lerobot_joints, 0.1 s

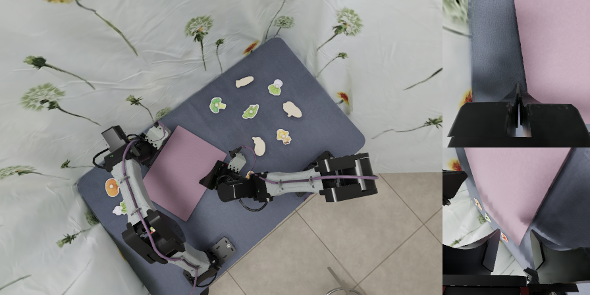R joints 60 94 37 9 22 113, 222 76 46, 62 35 -70, -61 -34 -72, 57. L joints -6 127 99 -54 25 73, 440 164 37, 8 -43 -90, -99 -17 0, 0. Camera 211 25 964, 9 -7 -99, -63 -78 0
{"right_j1.pos": 60.4, "right_j2.pos": 94.1, "right_j3.pos": 36.8, "right_j4.pos": 8.5, "right_j5.pos": 21.6, "right_j6.pos": 113.0, "right_grip.pos": 65, "left_j1.pos": -6.0, "left_j2.pos": 127.1, "left_j3.pos": 99.2, "left_j4.pos": -54.2, "left_j5.pos": 24.8, "left_j6.pos": 72.6, "left_grip.pos": 0}

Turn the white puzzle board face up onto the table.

{"right_j1.pos": 60.3, "right_j2.pos": 96.3, "right_j3.pos": 35.8, "right_j4.pos": 12.0, "right_j5.pos": 21.4, "right_j6.pos": 112.9, "right_grip.pos": 65, "left_j1.pos": -6.2, "left_j2.pos": 127.7, "left_j3.pos": 96.9, "left_j4.pos": -51.6, "left_j5.pos": 24.6, "left_j6.pos": 72.3, "left_grip.pos": 0}
